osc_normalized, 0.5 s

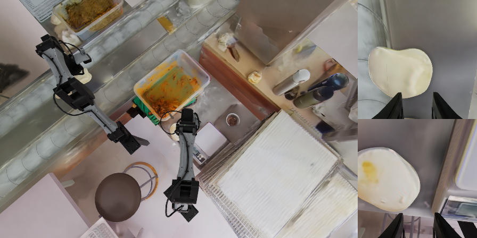R 272 11 88, 0 -1 -100, 17 -99 0, 28. L 77 680 137, 5 7 -100, -4 -100 -7, 29. Camera 183 -34 1027, 13 14 -98, 74 -68 0

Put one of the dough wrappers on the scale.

[0.001, 0.001, 0.000, 0.000, 0.000, 0.000, 0.43, -0.052, 0.092, -0.046, -0.002, 0.034, -0.001, 0.43]
